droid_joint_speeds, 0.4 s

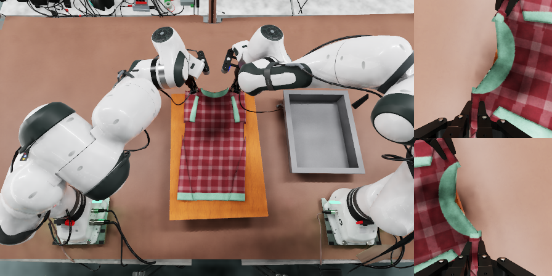R joints 39 23 2 -116 15 150 -46, 479 -82 117, 6 24 -97, 96 -26 -1, 11. L joints 85 -41 -122 -112 -60 133 70, 478 81 115, 6 -23 -97, -96 -27 0, 11. Camera -89 22 1038, 35 1 -94, 0 -100 -1

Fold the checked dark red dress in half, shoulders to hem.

[0.02, 0.00, -0.01, -0.01, -0.02, 0.02, 0.04, 1.00, -0.01, 0.01, 0.00, -0.02, -0.02, 0.03, 0.01, 1.00]
